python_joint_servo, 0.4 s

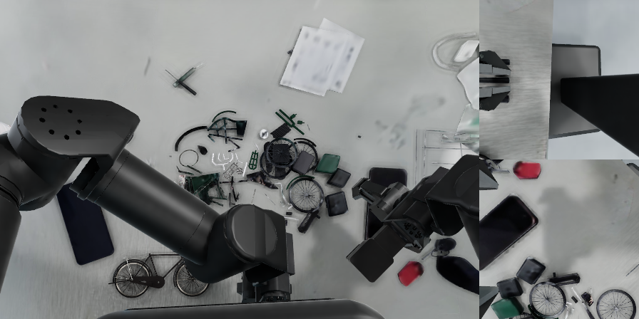R joints -115 -63 168 -140 13 32 38, 210 -280 89, 0 0 -100, 72 69 0, 106. L joints -66 4 -126 -108 -11 19 -59, 63 -68 23, -33 2 -95, 3 100 1, 15. Camera 153 4 854, 21 -4 -98, -1 -100 4
right.servo_j([-2.004, -1.106, 2.925, -2.446, 0.222, 0.557, 0.655])
right.gripper.move(0.106)
left.servo_j([-1.144, 0.072, -2.207, -1.886, -0.198, 0.333, -1.022])
left.gripper.move(0.015)

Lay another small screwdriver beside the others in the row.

left.servo_j([-1.184, 0.224, -2.073, -2.017, -0.227, 0.401, -1.161])
left.gripper.move(0.023)
